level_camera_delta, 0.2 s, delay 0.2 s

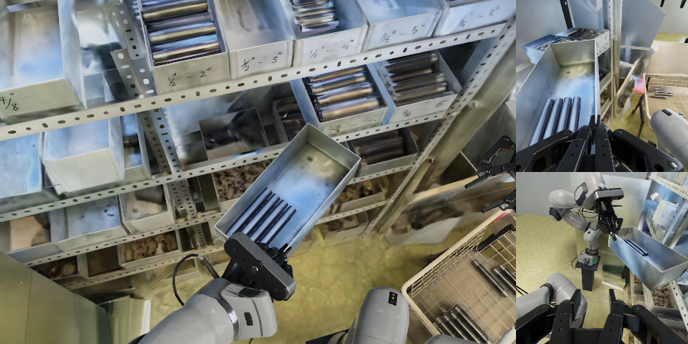R 385 669 313, -78 55 -29, -40 -9 91, 45. L 48 769 247, 53 55 64, 73 8 -68, 4. Camera 1182, 0 88 48, 100 0 0

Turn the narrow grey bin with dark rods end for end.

R504507497500500496501 L501495500501499500496
